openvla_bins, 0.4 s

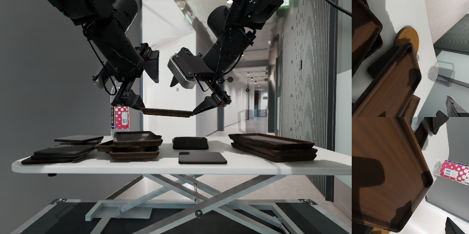R 21 -46 539, -59 64 50, -51 -77 38, 88. L -63 -55 533, 35 56 75, 27 -83 49, 88. Camera 107, 0 -100 -4

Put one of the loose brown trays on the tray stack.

204 130 132 125 143 131 255 205 124 122 135 159 128 255
